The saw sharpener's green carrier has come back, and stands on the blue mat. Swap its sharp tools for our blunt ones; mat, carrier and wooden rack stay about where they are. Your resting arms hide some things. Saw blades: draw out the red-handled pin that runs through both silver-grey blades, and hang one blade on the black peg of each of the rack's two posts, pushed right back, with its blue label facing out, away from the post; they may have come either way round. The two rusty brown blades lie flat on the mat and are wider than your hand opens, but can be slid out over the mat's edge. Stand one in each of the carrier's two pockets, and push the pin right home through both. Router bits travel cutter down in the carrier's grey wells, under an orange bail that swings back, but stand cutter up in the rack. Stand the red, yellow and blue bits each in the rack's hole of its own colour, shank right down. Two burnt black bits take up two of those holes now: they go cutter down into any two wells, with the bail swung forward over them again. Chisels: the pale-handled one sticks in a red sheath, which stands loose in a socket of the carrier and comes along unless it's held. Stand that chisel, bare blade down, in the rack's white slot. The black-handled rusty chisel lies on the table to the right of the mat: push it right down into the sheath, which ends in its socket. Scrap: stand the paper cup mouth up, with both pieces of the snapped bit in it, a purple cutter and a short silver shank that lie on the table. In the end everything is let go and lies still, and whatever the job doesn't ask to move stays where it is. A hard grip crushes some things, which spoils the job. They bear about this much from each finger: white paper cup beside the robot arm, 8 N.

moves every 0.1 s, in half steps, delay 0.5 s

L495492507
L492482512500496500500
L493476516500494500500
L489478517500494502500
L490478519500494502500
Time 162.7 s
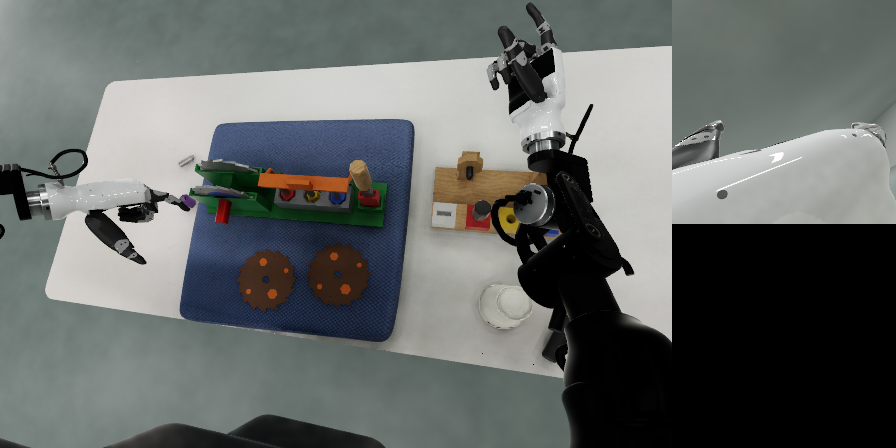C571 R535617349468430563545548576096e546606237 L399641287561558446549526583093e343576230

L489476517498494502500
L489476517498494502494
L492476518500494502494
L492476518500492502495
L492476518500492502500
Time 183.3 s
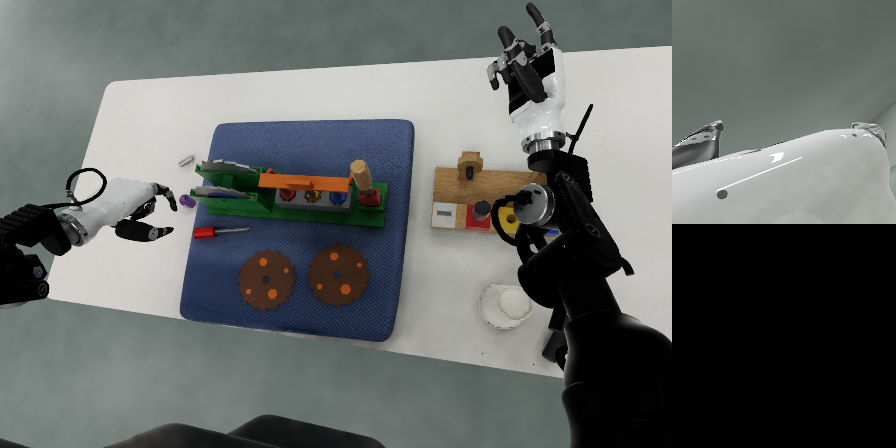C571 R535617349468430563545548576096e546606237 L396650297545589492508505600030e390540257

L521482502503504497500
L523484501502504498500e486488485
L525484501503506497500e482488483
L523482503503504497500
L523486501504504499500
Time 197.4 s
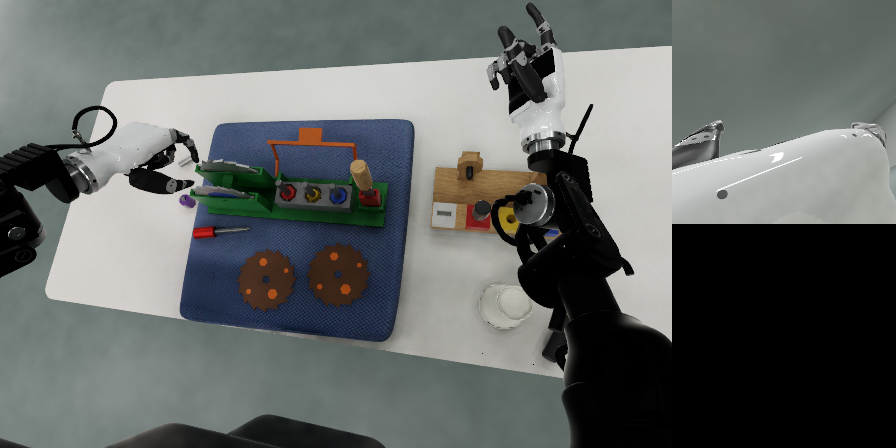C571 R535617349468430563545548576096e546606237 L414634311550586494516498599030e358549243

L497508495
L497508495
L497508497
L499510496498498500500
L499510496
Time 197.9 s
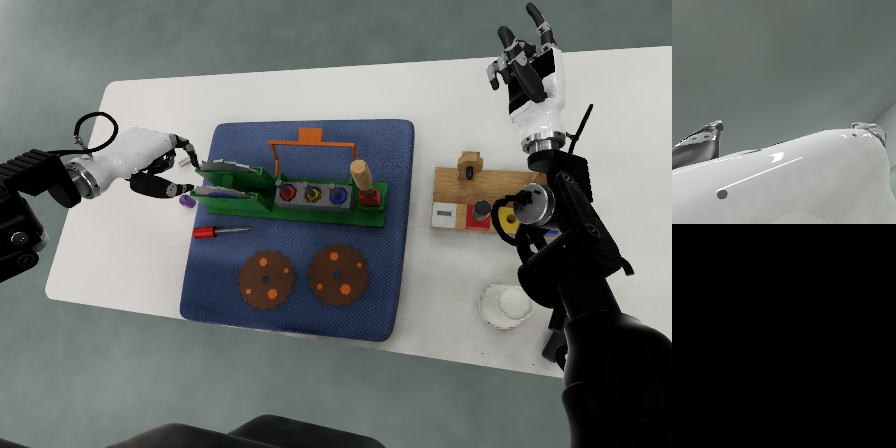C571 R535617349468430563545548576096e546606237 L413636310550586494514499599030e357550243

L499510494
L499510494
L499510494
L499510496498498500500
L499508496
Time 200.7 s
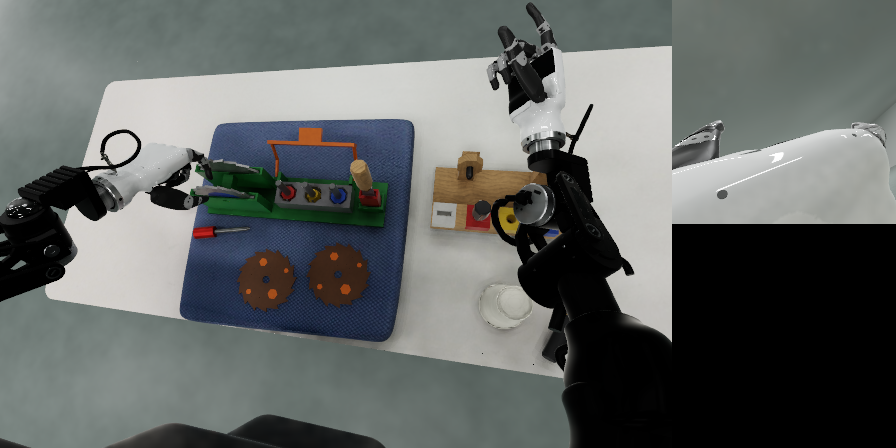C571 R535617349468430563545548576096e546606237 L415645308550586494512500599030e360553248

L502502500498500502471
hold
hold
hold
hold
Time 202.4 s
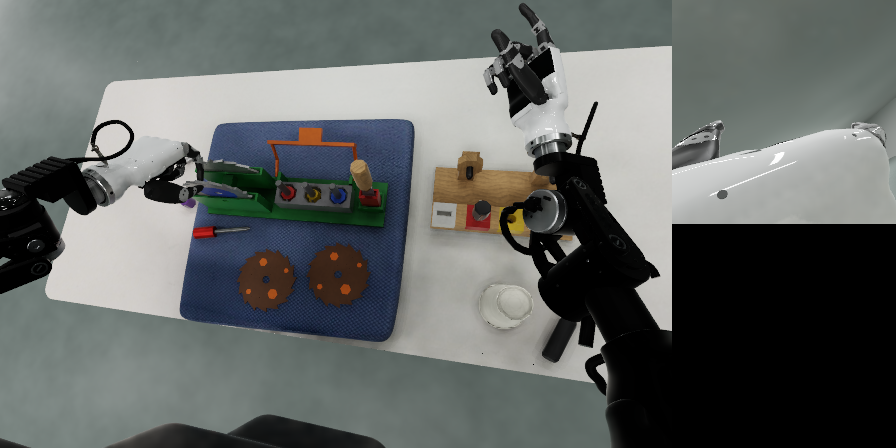C571 R531613345460432562541547578095e555604232 L416638308549587493512501599003e359549246

R490500480497492495494 L498470502
R491500479499494494500 L500468502
R490502482497494495495 L504468501498498492500
R490502482497492495500 L506470501495494487500e484506485
R490500480499492494494 L507472503495492485500
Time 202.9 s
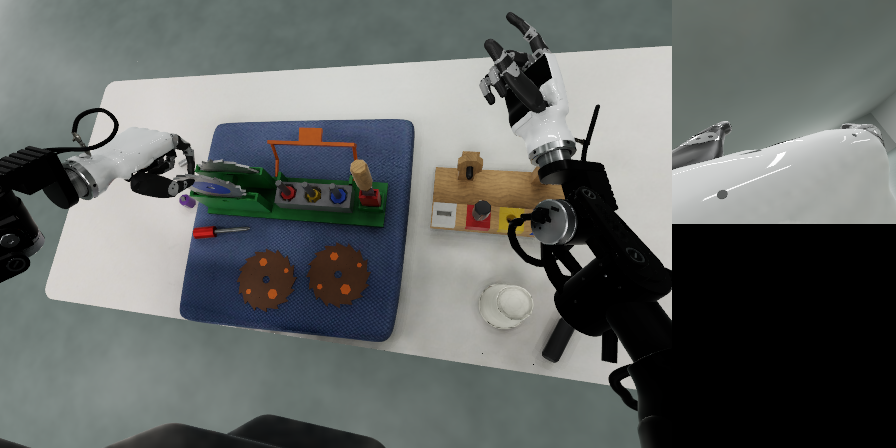C571 R528612340453435560538546580084e560602229 L416631308549587493512502599003e358547242

R490502480499492494500 L506478499493490485500
R488502480497492495495 L510478498493492485500
R490502480497492495500 L513476501495492487500
R490502482497492495495 L515478501495492487500
R490502482497492495500 L516480501495494487500
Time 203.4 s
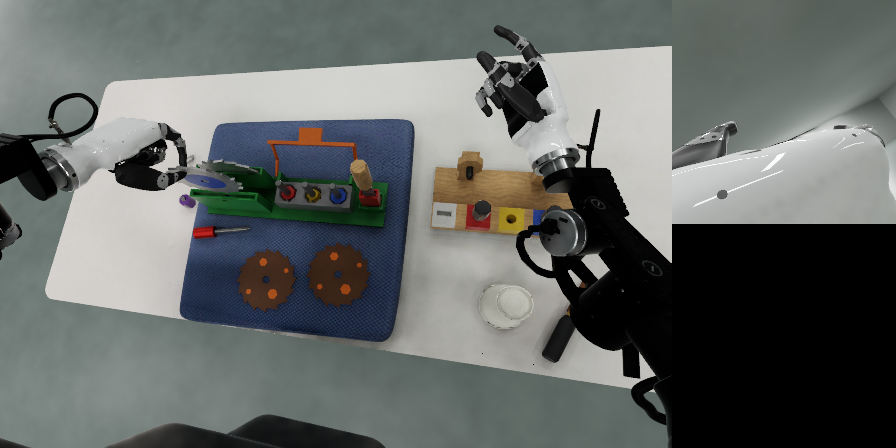C571 R525611336446438558535546582074e564599226 L418623308554583492510503599003e356546239

R488502480499492494494 L516482501493494487500
R488502480499492494500 L518482498493492487500
R488504480497492495495 L520482498495492487500
R488502480496492493500 L522484497495494487500
R488502480496492493495 L522486497494494489500
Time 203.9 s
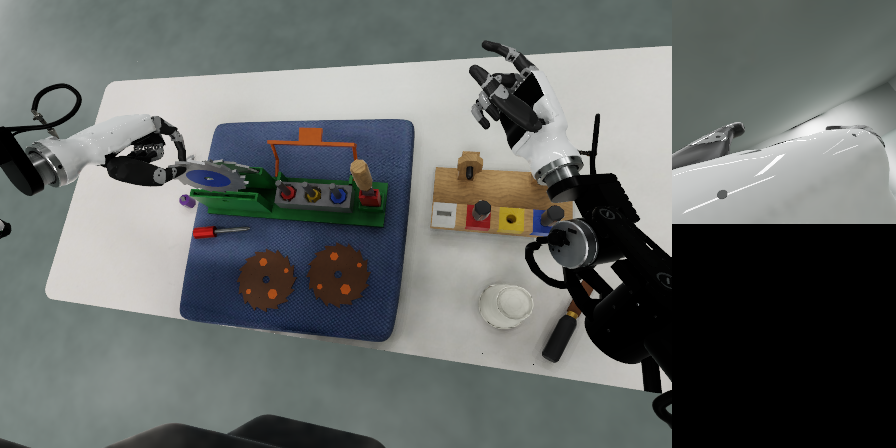C571 R522611331440442555531546583064e567597224 L421618307565575491504509600003e355547237

R488500482499492494500 L522488497494494489500
R488500482499490494494 L522488499496494489500
R486500483498490492500 L522490499495494487500
R488498482498490492495 L523492495493494487500
R486498483497490495500 L525494495494494489500
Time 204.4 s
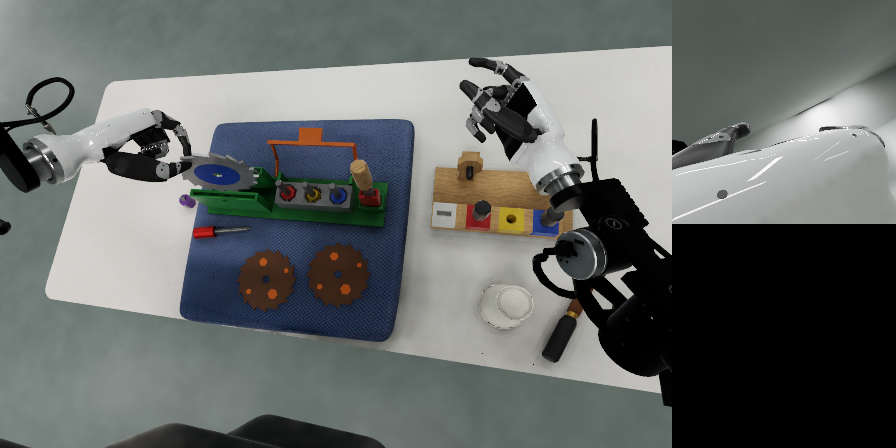C571 R519611326433446551527547584054e570594221 L427613307575566491499515599003e355546237

R488500482496490493495 L525494495494494489500
R486500483498490492500 L525494495494494489500
R488500482498490492495 L523496495494494489500
R486500483498490492500 L525496495494494489500
R486500483498490492494 L525496495494494489500
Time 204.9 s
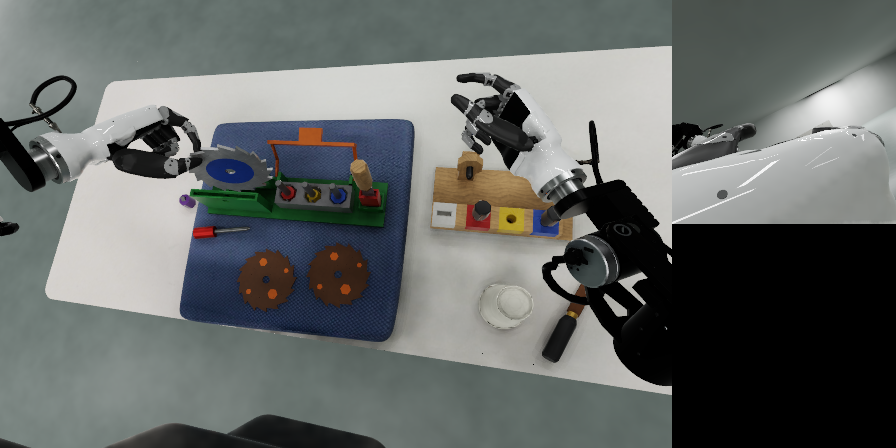C571 R515611322426451547523547585044e572591220 L433610306582556492495520598003e356546239

R486500483496488493500 L525498495494496489500
R486500483496488493500 L526498496493494487500
R486498485498490492500 L528498496493494487500
R484500483498488492500 L527500494494494489500
R486500483498488492500 L527500494494494489500
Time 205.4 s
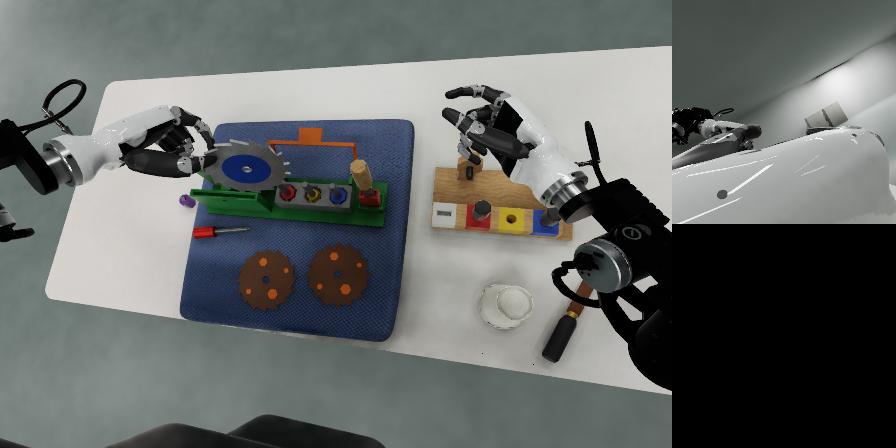C571 R512612317419457541518548586034e573588219 L439608305588547494492527596003e357546240

R486500485498488492500 L527500492493496487500
R486500485496488491500 L527500494493496487500
R486500485496486491500 L525502495493494487500
R484498485498486490500 L527504494493494487500
R487500486498486490500 L527506492493494487500
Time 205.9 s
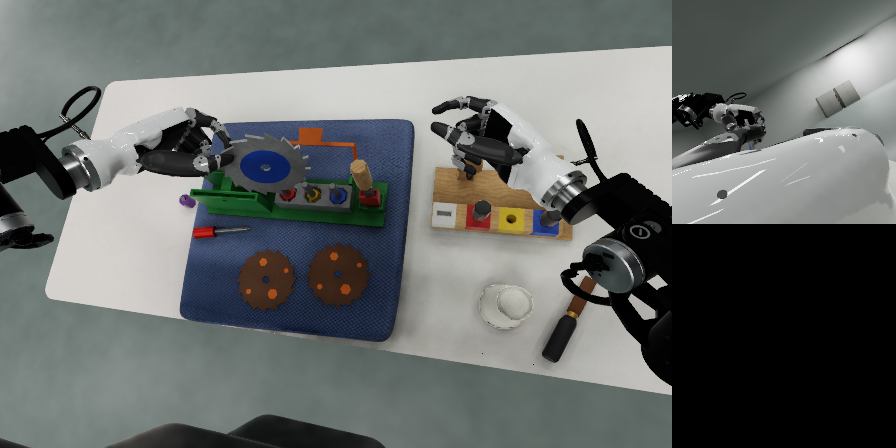C571 R508612313413464533512549586031e574585219 L446607305593536497490533594003e359547243

R487500486498486490500 L527504492493494487500
R494500493498492492500 L515504495494496493500
R493498495499492494500 L514506497494496493500
R492500491498490492500 L518504496494494489500
R490500492498490492500 L517506494494496491500
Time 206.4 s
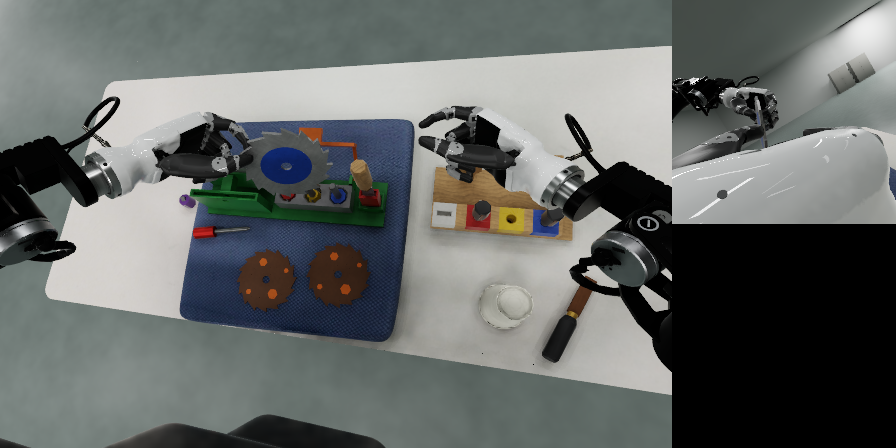C571 R504612308407471523505551586031e574582220 L453606304597524501489540591003e361548246

R490500494496490493500 L515506495496496491500
R490500494496490493500 L516504497496496491500
R489500494499492494500 L513508495494496491500
R491500496499492496500 L512506497496496493500
R491500496499492494500 L511506496494496493500
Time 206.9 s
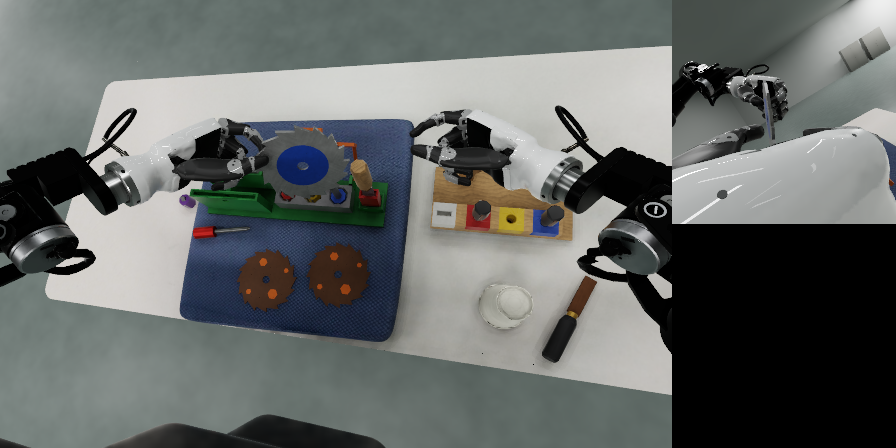C571 R501612306404478514501553585031e574580221 L458606303599515505489545588003e362550249

R491500498499492494500 L511504496494496493500
R491500496499492494500 L509506496496498493500
R493502497499494494500 L507506496497498495500
R495500497499494496500 L508506498497496495500
R495500497497494497500 L508504498497498495500
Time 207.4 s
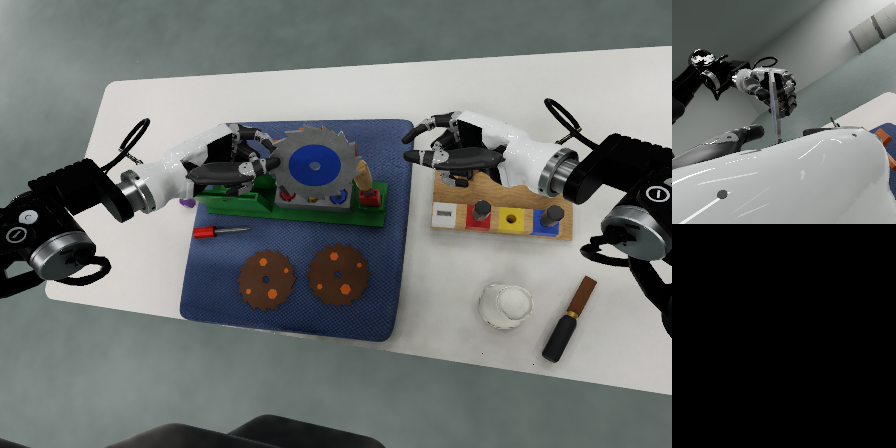C571 R499612304402483507497555584031e573578223 L461607302599508508489550586003e363553251

R496500499 L505506497497498497500
R494500499500496498500 L506504499497498495500
R493500497499494496500 L505504497496498493500
R493500497499492494500 L505506497496496491500
R493500497499492494500 L506508499496496493500
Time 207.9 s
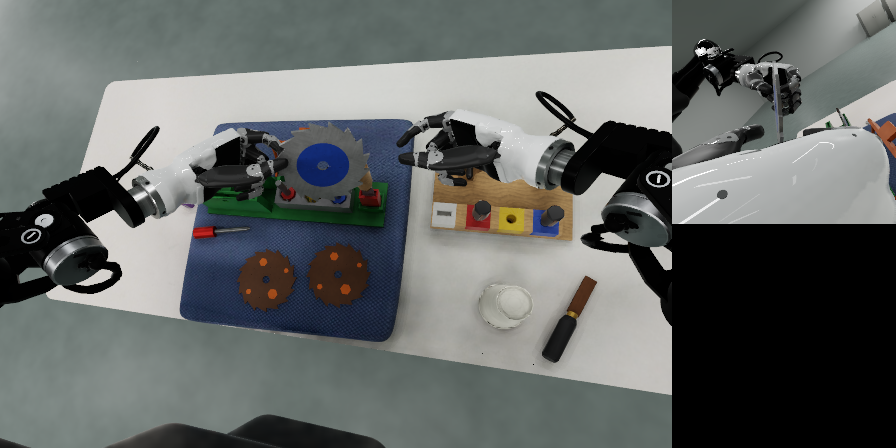C571 R497612303401488501494556583031e571577225 L463607302599502511490553584003e364555253

R494500499499494494500 L505510497494496493500
R494500499499494496500 L505506497494496493500
R493500497499492496500 L505508497496496493500
R496500499 L505506497497498495500
L502506498
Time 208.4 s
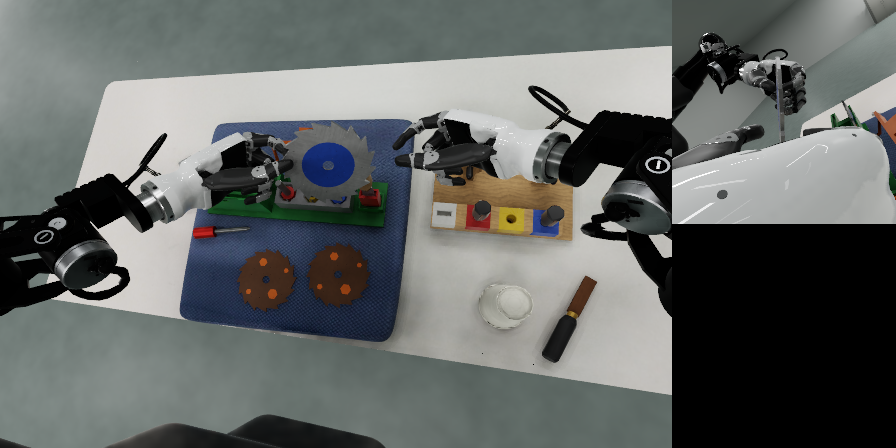C571 R496612303400491496492557582031e570577227 L465608302599496514491556583003e364557254

hold
hold
hold
R487504497498500498500
R478504492496500499500
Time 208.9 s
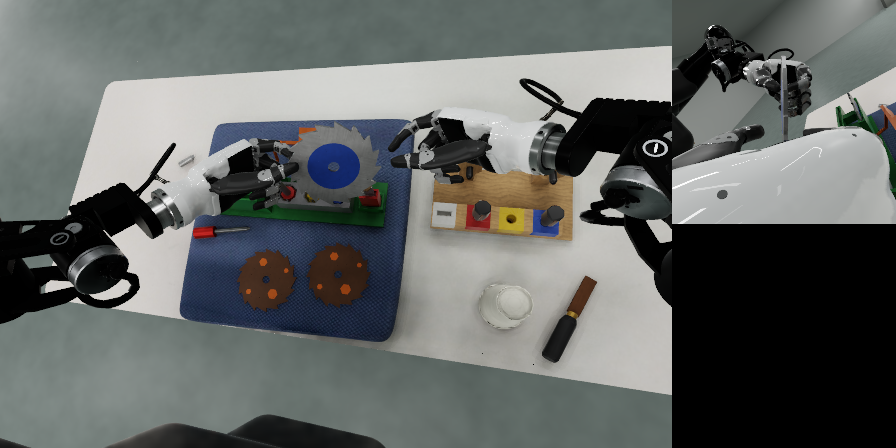C571 R495612302401494492490558581030e569576229 L466610301598492517491559580003e365560255

R475502489
R484500493
R487500497
R485500497
R483498497
R485498497
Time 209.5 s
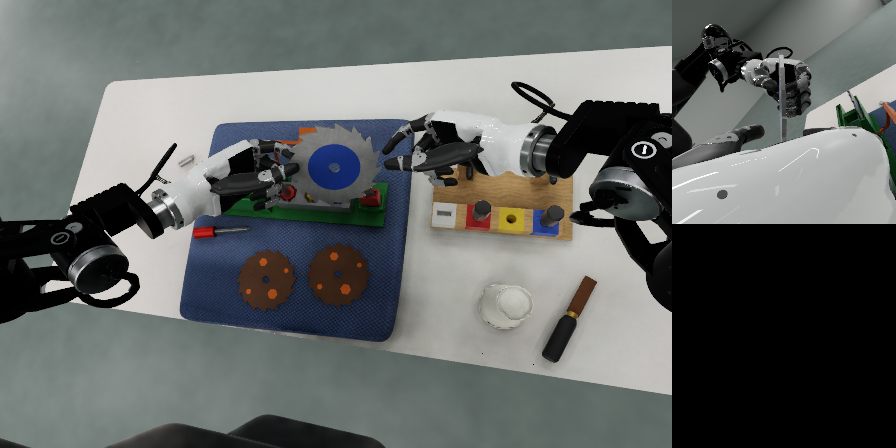C571 R492613301400495492490560580030e568576230 L466610301598491517492559580003e365560255

R485498497
R487498497
R491498498498500500472
R496500499498500500472
hold
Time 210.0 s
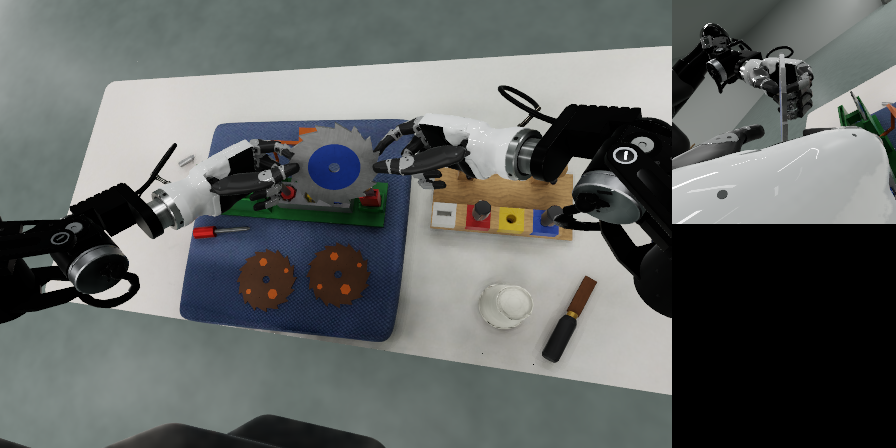C571 R489613301400495492490560580030e568576230 L466610301598491517492559580003e365560255

hold
hold
hold
L500500500500500500526
L500500500500500500526
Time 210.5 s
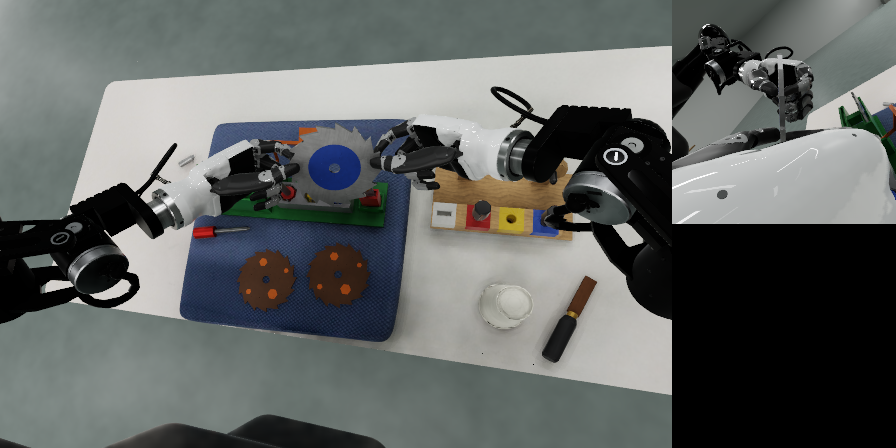C571 R487613301400495492490560579003e568576231 L466610301598491516492559580003e364560255

L500500500500500500515
hold
L496500499
L494500499
R512500499501498496500 L487502497
R524502499502498491500 L482502494e492488490
R535504503504500489500 L478502492e489486486
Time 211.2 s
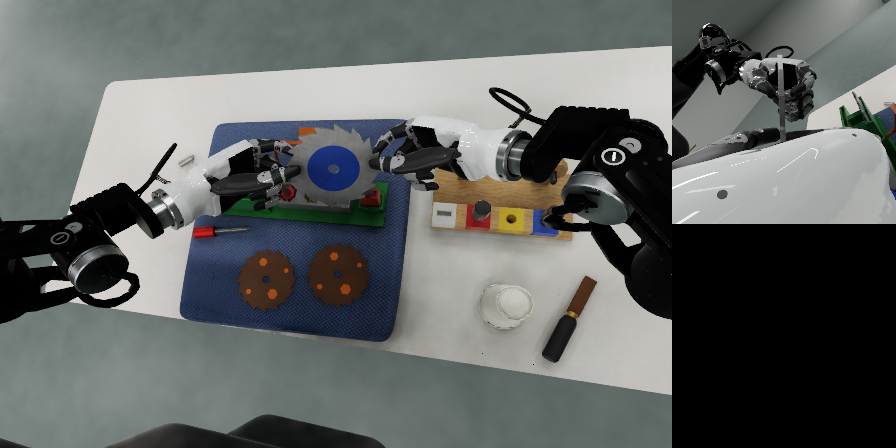C571 R487613301400495492490560579003e567576231 L466610301598491516492559580020e364560255

R535504503504498489500 L482494494
R533504503504498489500 L480498494
R531504503504500489500 L480500494
R531504502504500489500 L479502498504502507500
R533502501504498489500 L477506499507506513500
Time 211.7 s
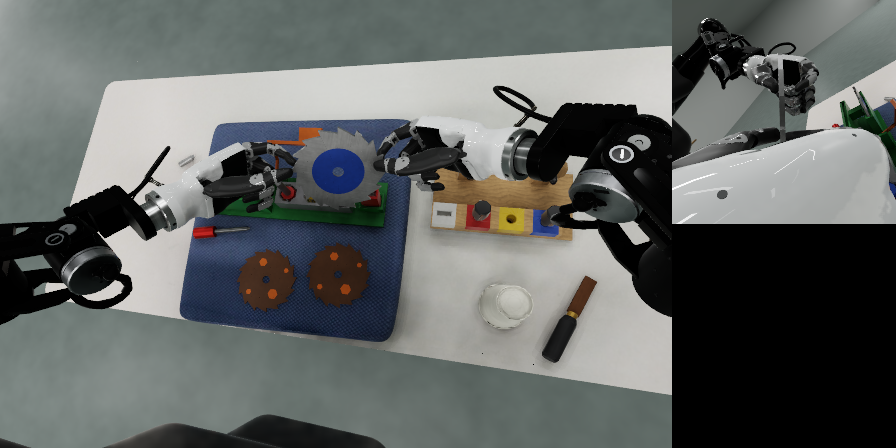C571 R489613300401498490491560579003e568575230 L463611301598492517491560580021e363559254

R533502503504498489500 L478502501509508512500
R533504503503500487500 L477502505507508513500
R533504503503500487500 L477504507507506513500
R533502501506498489500 L477504507507506513500
R533502503506498489500 L479504507507506513500
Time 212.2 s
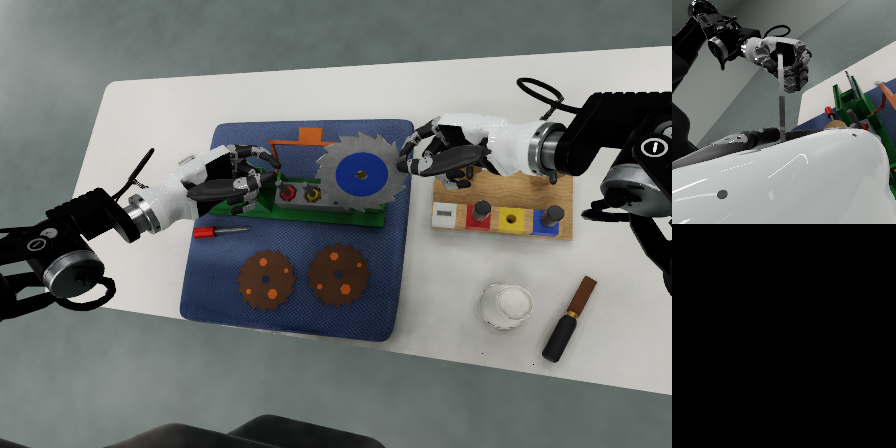C571 R496614299401507487494559581003e569572229 L457611300599495515490557581021e359558250

R531502503503498487500 L477504509507506513500
R531502503503498487500 L479506507506506511500
R533502503503500487500 L477506507506506511500
R533504503505500487500 L477506507504506511500
R533504503505498487500 L477506509504504511500
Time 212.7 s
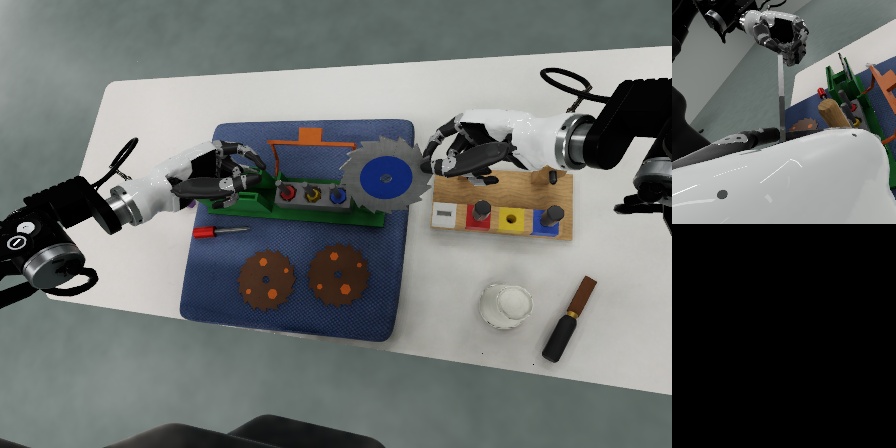C571 R504615299403518485497556583003e570570227 L451613301599506509489551585021e357555247

R533502503504498489500e500480498 L477506509506504511500
R531500503504498489500e500478498 L479506509506506509500
R533500503505498487500 L479508509504506509500
R533500503505498487500 L479510509504504511500
R534502505505498487500 L477508509506504511500
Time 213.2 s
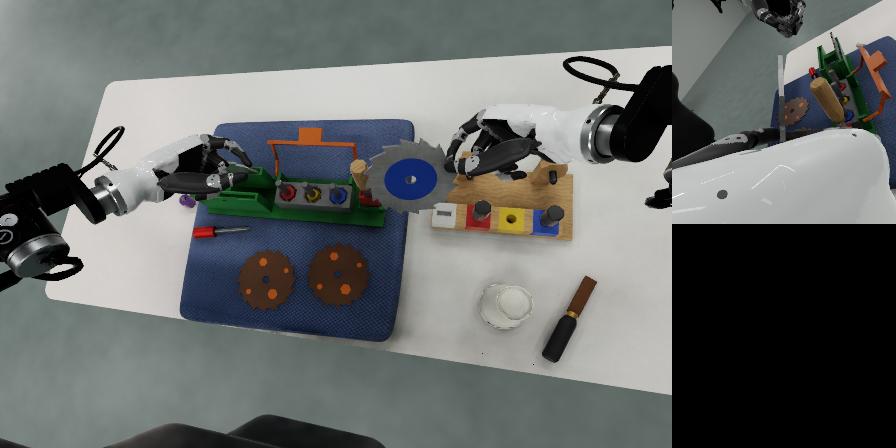C571 R511616299406529483502554584003e571568226 L446615303599517504489545589021e356553245

R532500505505498487500 L479506509504506509500
R529500504505498487500 L479508509504504509500
R531500503505498487500 L479508509506504509500
R531502503503498487500 L479510509504506509500
R532502505505498485500 L480508510504506509500
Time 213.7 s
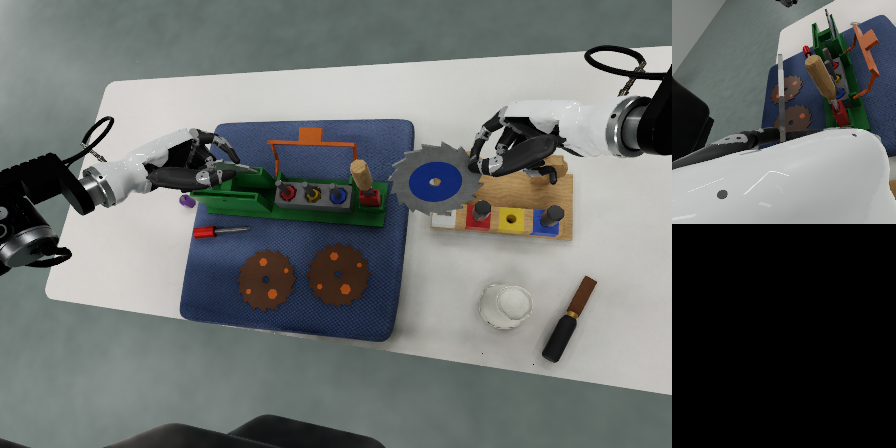C571 R518617299410540481504551586003e571565226 L440617305597526500489539591021e356553243

R532502505505498485500 L482508510504504509500
R531500503505498487500 L481510508504504509500
R531502503505498487500e499480496 L481512508504506511500
R531502503505498485500e497478497 L481510508506506511500
R532500505506498482500 L483510508506506509500
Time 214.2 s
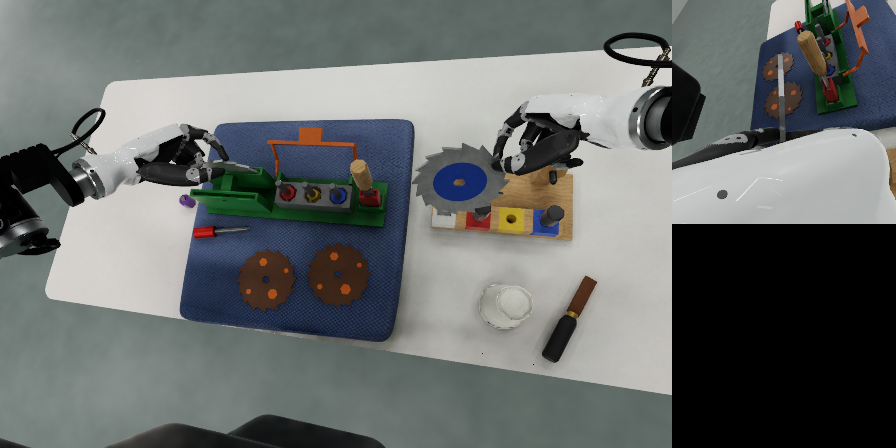C571 R525618299416551480508547588003e571563225 L435619308594534497490534593021e355552243

R530500506507496484500 L483510508504506509500
R530502506505496485500 L481512508504506509500
R530504506504496483500 L483512508504506509500
R530504506506496482500 L481512508504504511500
R526504505506496482500 L483512508504506511500
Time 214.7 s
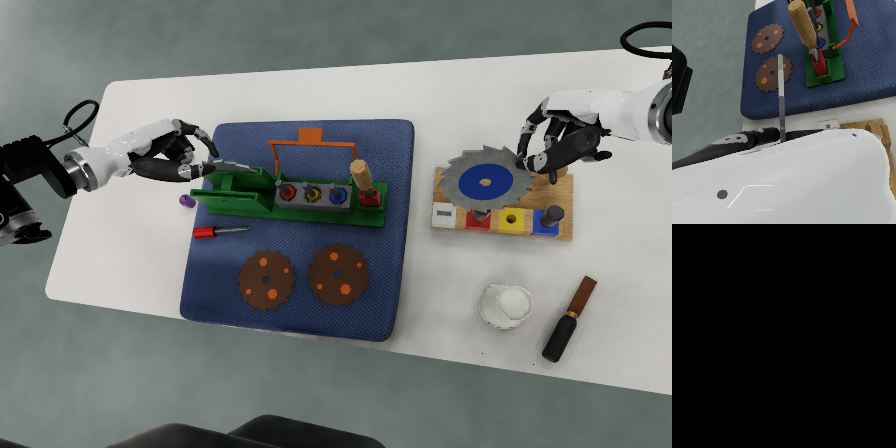C571 R532619300425563480511542590003e571560225 L429622310590543495491528596021e355552243

R528504506506496482500e496480499 L484512510504506511500
R530506508506496482500e494478499 L484514510504506511500
R528504508506496480500 L483514508504506509500e499508504
R526506507506496480500 L483514508504506509500e498508502
R524510509506496480500 L479518507504504511500
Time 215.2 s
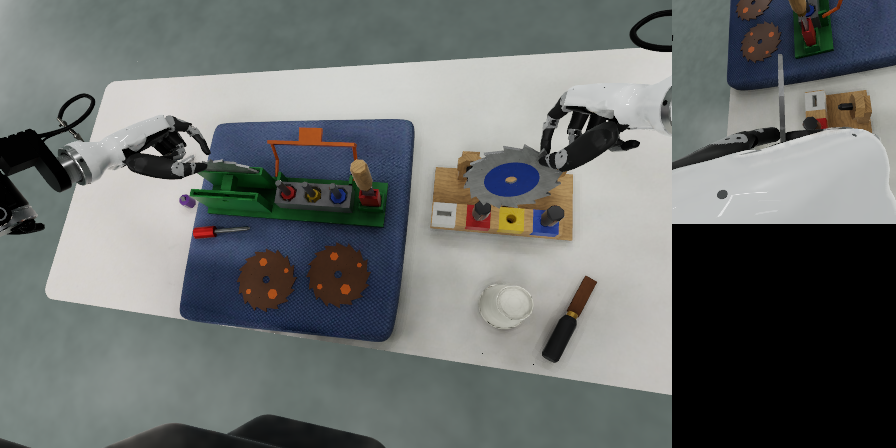C571 R539620301436574480513536593003e570558224 L424625313585551494493523597021e356552243

R524512509506494480500 L481516508504506511500
R522514508506494480500 L486516509504506511500
R518516508506496482500 L485516507505506513500
R518518508506496482500 L485516507505508513500
R518520506504496483500 L486516509505508513500
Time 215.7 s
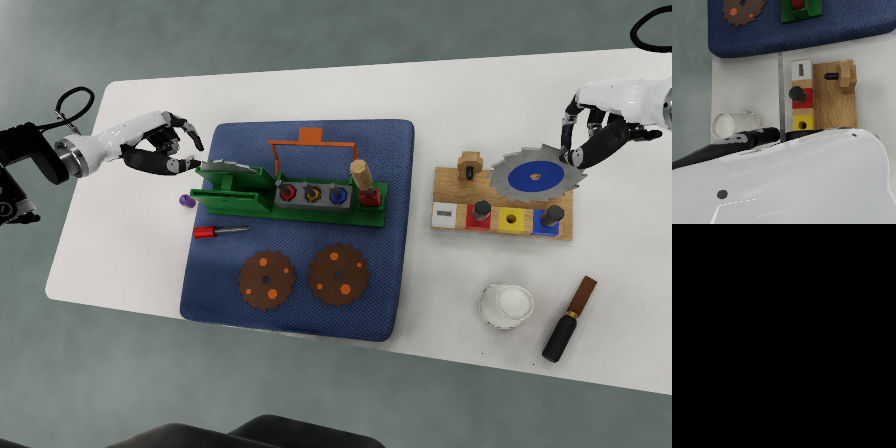C571 R546622302450585482514529595003e570555224 L419628315580560492496518598021e356552244

R517524504503496485500 L487518507505506513500
R515526505503496485500 L487520507507506513500
R513528503503496487500 L488520509507508515500
R511528504502496489500 L487520507505508515500
R513528503502498491500e495502507 L491520506508510517500
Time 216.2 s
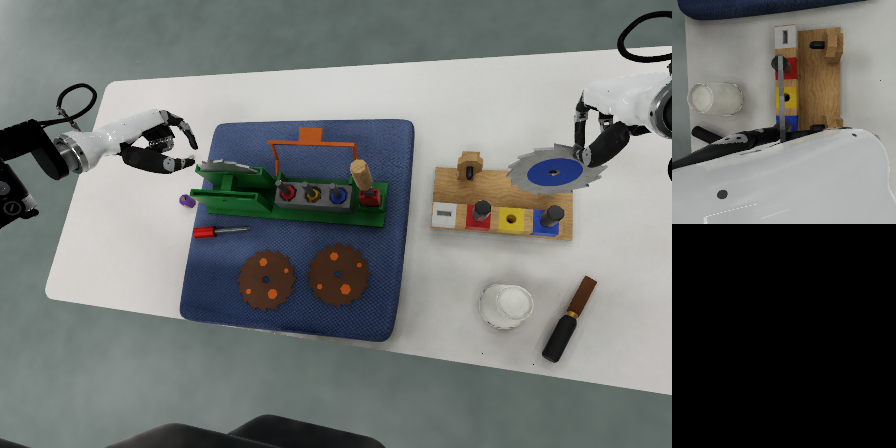C571 R551626305466593485514521597003e569556225 L415631318572569492500512599021e357552245

R513528503502500491500 L491524506508510519500
R508526500501500494500 L497520503505506513500
R504528501 L500514500504504509500
R506530499499498496500 L502510500502504508500
R506526501 L502510498501504506500
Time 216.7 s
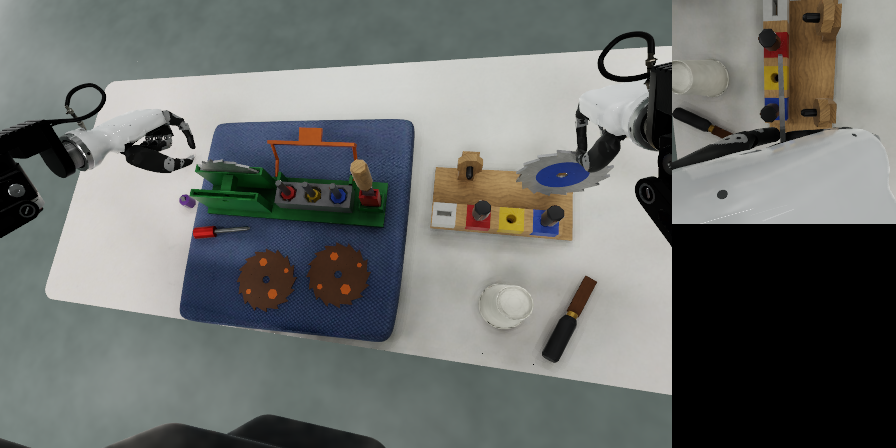C571 R554632306477596487513516598003e569557226 L411636320562578492505506600021e359553248

R506522501 L500510500502504508500
R506520501502500498500 L500510498501504506500
R506518501 L502508498501504504500
R504518499 L502506498
R504516499 L503504497
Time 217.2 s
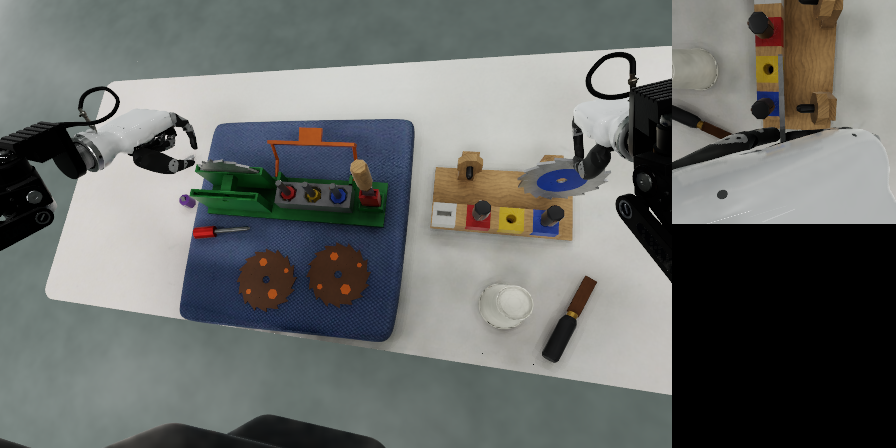C571 R556639306481597487513515598003e568559228 L410639322553584494510501600021e362553250

R504514501
R504512501
R504512501
R504512501
R504510501
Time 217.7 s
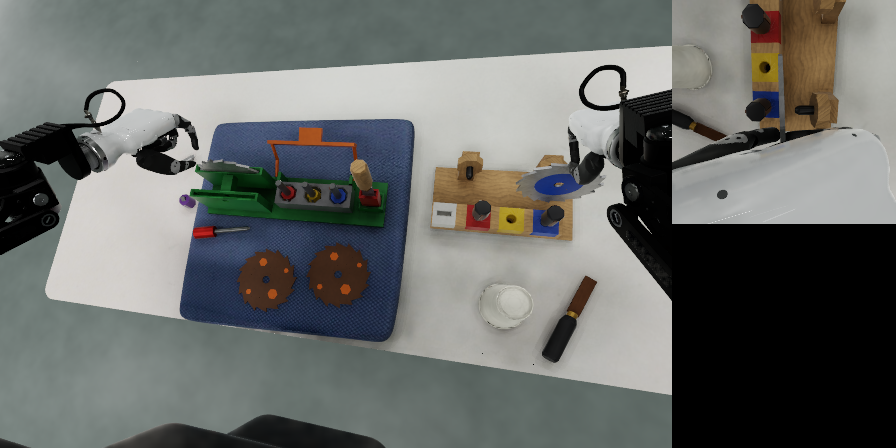C571 R556643306481597488512515598003e568561229 L410641322550586494512500599021e362553250

R504510501
R504510501
R504508499
R504508501
R504508501
